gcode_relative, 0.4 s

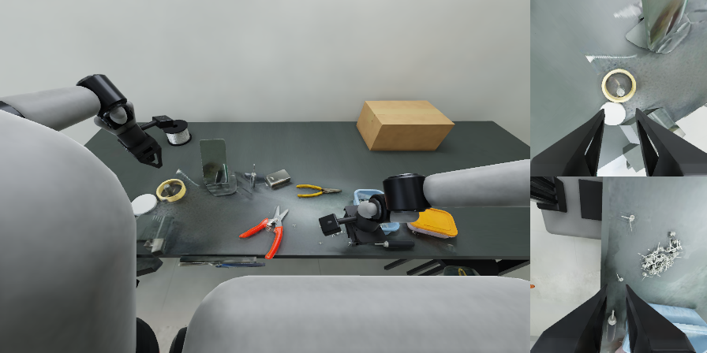R 323 -178 38, -2 0 -100, 100 9 -2, 23. L 520 401 154, 14 -11 -98, -64 -77 0, 41. Base. Camera 65 59 561, 69 1 -72, 0 -100 -1

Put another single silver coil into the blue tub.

T1 G91 G1 X1.5 Y0.5 Z-2.2 A0.1 B-0.4 C0.0 S24.2
T2 G91 G1 X0.0 Y0.0 Z0.0 A0.0 B0.0 C0.0 S42.5
